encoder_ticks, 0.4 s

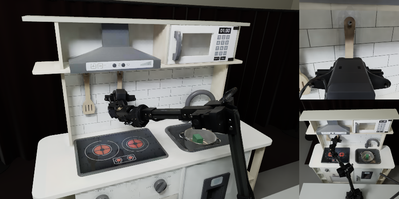R joints 29 20 -1 -107 46 116, 472 137 156, 97 -25 0, -25 -97 -3, 16. Camera -199 339 419, 84 -40 -37, -41 -91 4
2379,2271,2034,826,2577,3371,16

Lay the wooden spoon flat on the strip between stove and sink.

2386,2264,2036,837,2587,3367,0
